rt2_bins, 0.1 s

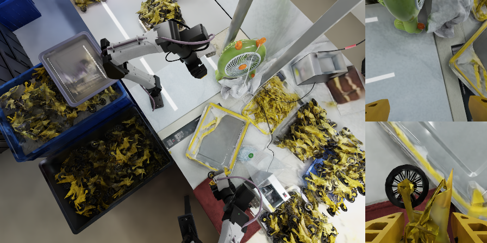R 205 -158 80, -7 49 -87, 99 16 1, 43. L 239 366 259, 45 -11 -88, 14 -97 19, 72. Camera 71 20 955, 5 18 -98, 97 -26 0

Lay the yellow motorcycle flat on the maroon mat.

0 125 123 128 128 128 128 166 126 124 124 125 129 131 61
